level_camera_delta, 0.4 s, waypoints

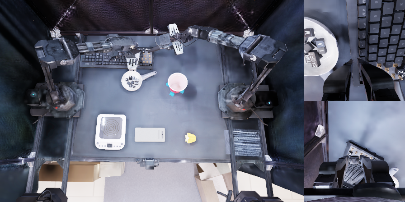R 65 899 547, -54 83 17, 26 35 -90, 23. L -98 954 458, 0 100 1, 3 -1 100, 6. Camera 1004, -1 97 25, 100 1 0

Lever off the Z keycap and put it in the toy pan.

R501501501499499499477 L531473563499501502518
